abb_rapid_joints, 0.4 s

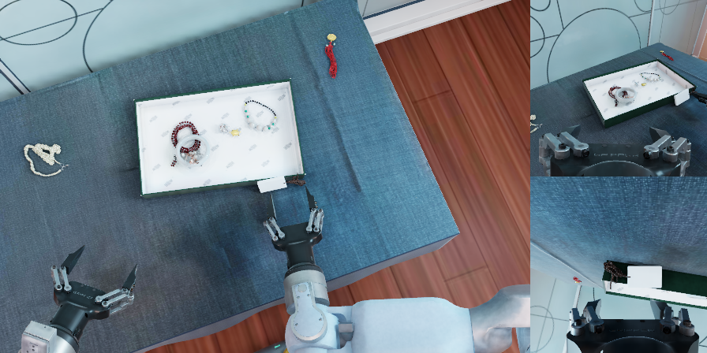R joints -47 64 -46 96 -143 -4 -78, 435 -95 71, 91 -20 -36, 16 98 -15, 69. L joints 86 -57 -48 -118 -12 28 43, 409 246 188, 67 -49 -56, -62 -78 -5, 95. Camera 182 46 1187, 26 -9 -96, -34 -94 0
T_ROB_R: MoveAbsJ [-46.8,64.4,-45.5,96.0,-143.2,-3.6,-77.5], vmax, fine, tool0;
T_ROB_R: g_MoveTo 68.5;
T_ROB_L: MoveAbsJ [85.7,-57.3,-48.2,-117.7,-12.2,28.2,42.7], vmax, fine, tool0;
T_ROB_L: g_MoveTo 94.5;

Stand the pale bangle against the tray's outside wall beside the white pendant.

T_ROB_R: MoveAbsJ [-47.1,55.7,-46.2,104.5,-141.5,-4.1,-78.7], vmax, fine, tool0;
T_ROB_R: g_MoveTo 68.8;
T_ROB_L: MoveAbsJ [62.3,-51.4,-28.4,-103.1,-9.4,28.8,48.2], vmax, fine, tool0;
T_ROB_L: g_MoveTo 88.6;
